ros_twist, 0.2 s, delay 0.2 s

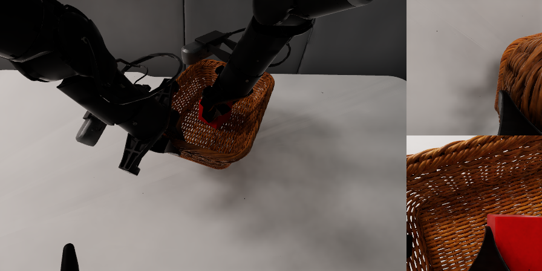R 398 -24 109, 25 30 -92, 75 -66 -1, 45. L 300 50 109, 26 -43 -86, 83 -36 43, 15. Camera 21 24 398, 72 -5 -69, -2 -100 5

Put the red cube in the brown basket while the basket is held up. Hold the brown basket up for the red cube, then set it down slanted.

right_twist: {linear: {x: 0.001, y: 0.002, z: -0.001}, angular: {x: 0.00, y: 0.00, z: 0.00}}
right_gripper: {position: 0.066}
left_twist: {linear: {x: 0.000, y: 0.000, z: 0.000}, angular: {x: 0.00, y: 0.00, z: 0.00}}
left_gripper: {position: 0.000}
